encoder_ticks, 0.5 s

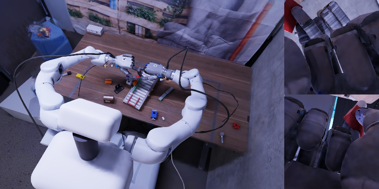R joints 15 -34 -89 -46 -38 70 -40, 521 26 224, -11 65 -75, -48 -70 -53, 11, tips -45 -154 235, -43 -172 236, -19 -135 144, 4 -133 146, 21 -137 140. L joints -12 51 84 -72 53 -51 52, 513 37 231, 24 -58 -78, 34 -70 63, 32, tips -82 145 216, -81 186 217, -35 142 113, -14 142 110, 7 145 107. Camera -170 -242 1221, 48 18 -86, 34 -94 0
2222,1666,1033,1525,1611,2850,1593,11,-45,-154,235,-43,-172,236,-19,-135,144,4,-133,146,21,-137,140,1915,2626,3007,1230,2647,1464,2638,32,-82,145,216,-81,186,217,-35,142,113,-14,142,110,7,145,107

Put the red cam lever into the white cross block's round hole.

2222,1666,1033,1525,1611,2850,1593,0,-45,-154,235,-43,-172,236,-19,-135,144,4,-133,146,21,-137,140,1916,2671,3001,1165,2619,1471,2608,35,-82,145,216,-80,185,217,-35,142,114,-14,142,110,7,145,107
